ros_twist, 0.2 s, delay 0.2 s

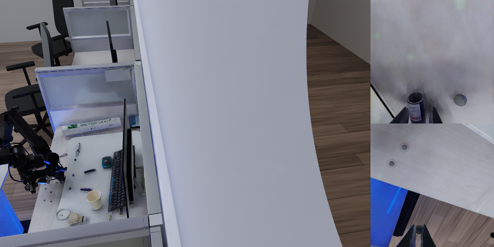R 300 -190 150, -1 1 -100, 38 -93 -1, 7. L 373 1 16, 31 -14 -94, -84 43 -34, 20. Camera 874 -1278 1305, 13 79 -60, 99 -16 0

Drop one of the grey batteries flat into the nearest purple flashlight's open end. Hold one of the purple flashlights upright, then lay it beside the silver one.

right_twist: {linear: {x: 0.000, y: 0.000, z: 0.000}, angular: {x: 0.00, y: 0.00, z: 0.00}}
right_gripper: {position: 0.000}
left_twist: {linear: {x: 0.000, y: 0.000, z: 0.000}, angular: {x: 0.00, y: 0.00, z: 0.00}}
left_gripper: {position: 0.020}
